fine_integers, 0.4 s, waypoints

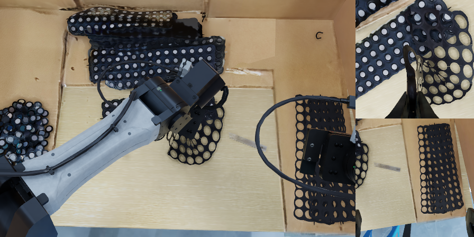R 280 -273 307, 48 1 -88, 2 -100 0, 98. L 362 2 136, 37 1 -93, -22 -97 -10, 8. Camera 81 -47 836, 36 6 -93, 18 -98 0
28000,-27335,30659,-30402,-235,-7797,9820,36176,236,13627,-30069,3696,-5721,840

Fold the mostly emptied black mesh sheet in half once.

28003,-27335,30663,-30402,-235,-7800,9820,35247,-4529,10101,-28867,3362,-5203,0
